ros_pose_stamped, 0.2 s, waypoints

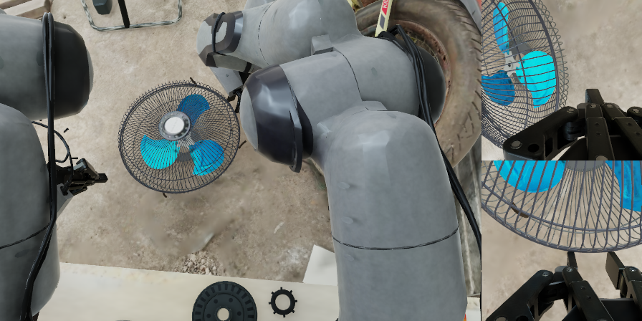R 618 52 74, -18 27 -95, 82 57 0, 36. L 389 363 86, 37 -53 -77, -44 63 -64, 0. Camera 65 -61 989, 39 9 -92, 7 -100 -6
right_pose: {position: {x: 0.6184, y: 0.0520, z: 0.0736}, orientation: {x: -0.456, y: -0.874, z: -0.077, w: 0.146}}
right_gripper: {position: 0.0361}
left_pose: {position: {x: 0.3887, y: 0.3635, z: 0.0861}, orientation: {x: -0.282, y: 0.897, z: -0.325, w: 0.102}}
left_gripper: {position: 0.0000}

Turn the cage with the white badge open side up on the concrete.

right_pose: {position: {x: 0.6071, y: 0.0523, z: 0.0813}, orientation: {x: -0.456, y: -0.873, z: -0.077, w: 0.154}}
right_gripper: {position: 0.0359}
left_pose: {position: {x: 0.3887, y: 0.3635, z: 0.0881}, orientation: {x: -0.284, y: 0.896, z: -0.324, w: 0.104}}
left_gripper: {position: 0.0003}
